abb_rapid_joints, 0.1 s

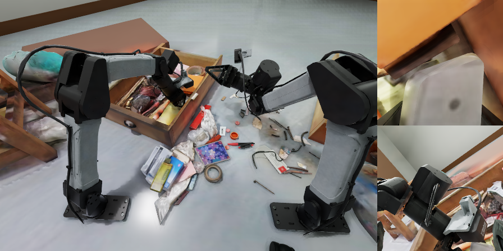R joints 19 116 58 73 -48 48, 428 -44 228, 37 91 17, 77 -20 -60, 98. L joints -24 126 101 -46 10 25, 442 93 59, 22 -29 -93, -78 -63 1, 57. Camera -82 -2 555, 61 7 -79, 5 -100 -5
T_ROB_R: MoveAbsJ [19.5,116.1,57.8,72.6,-47.7,48.4], vmax, fine, tool0;
T_ROB_R: g_MoveTo 97.6;
T_ROB_L: MoveAbsJ [-24.3,125.7,100.7,-46.0,10.1,25.0], vmax, fine, tool0;
T_ROB_L: g_MoveTo 56.7;

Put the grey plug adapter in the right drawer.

T_ROB_R: g_MoveTo 98.1;
T_ROB_L: MoveAbsJ [-24.1,124.2,103.1,-49.9,10.1,25.0], vmax, fine, tool0;
T_ROB_L: g_MoveTo 15.9;
